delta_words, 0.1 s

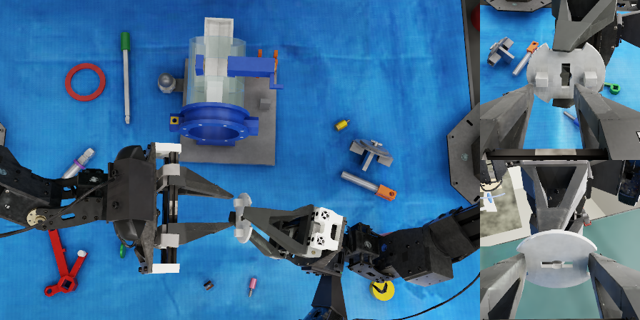R 21 587 51, -92 -30 23, 32 -95 4, 41. L -5 582 60, 95 33 0, 1 -4 -100, 24. Camera 809, 2 98 21, 100 -2 0

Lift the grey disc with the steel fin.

R left 1 up 1 away 4 cw 1 close 41 L left 1 up 1 tipaway 0 close 24
